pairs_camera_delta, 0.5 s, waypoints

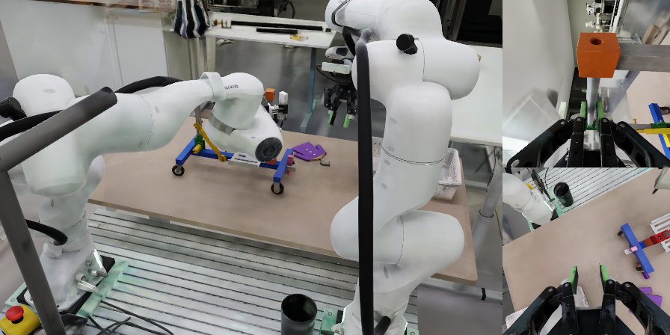R 249 -128 1272, -26 96 7, -79 -26 56, 37. L -42 -219 1303, -24 -53 81, 3 83 55, 13. Camera 829, 0 -83 -55

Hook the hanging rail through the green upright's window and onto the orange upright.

R: grip=-1 | L: position x=+0 y=+4 z=+2 rotation rx=+0.5 ry=-0.9 rz=+1.3 grip=-13
